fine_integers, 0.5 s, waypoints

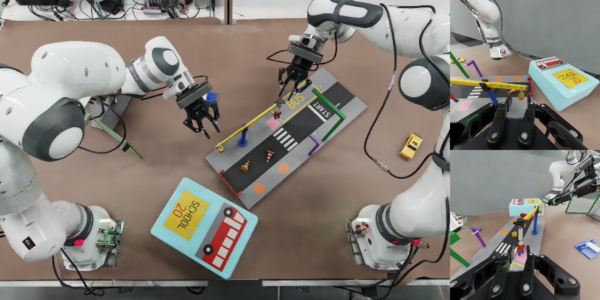R 466 -204 148, -75 43 -50, 49 87 0, 30. L 300 73 173, -67 -52 -52, -61 79 -1, 36. Camera -80 21 1045, 34 1 -94, 0 -100 -1
46648,-20420,14775,-5360,-20390,-3119,3012,30022,7287,17325,6845,-20352,3911,3559

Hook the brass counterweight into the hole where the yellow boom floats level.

46621,-20472,14803,-5479,-20440,-3149,2997,30350,7439,16316,6613,-20193,3742,3592
